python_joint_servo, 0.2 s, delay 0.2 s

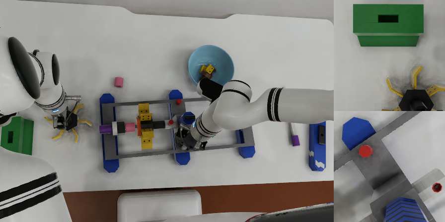R joints 90 111 -1 55 114 -46 -88, 247 -4 63, -14 7 -99, -45 -89 0, 15. L joints -82 -72 40 -74 16 -24 -86, 326 330 113, 0 2 -100, 100 0 0, 36. Camera 153 197 892, 23 -17 -96, -5 -98 17
right.servo_j([1.565, 1.936, -0.010, 0.966, 1.987, -0.804, -1.531])
right.gripper.move(0.015)
left.servo_j([-1.425, -1.259, 0.697, -1.283, 0.272, -0.413, -1.509])
left.gripper.move(0.036)

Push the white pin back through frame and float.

right.servo_j([1.566, 1.935, -0.011, 0.971, 1.985, -0.802, -1.526])
right.gripper.move(0.009)
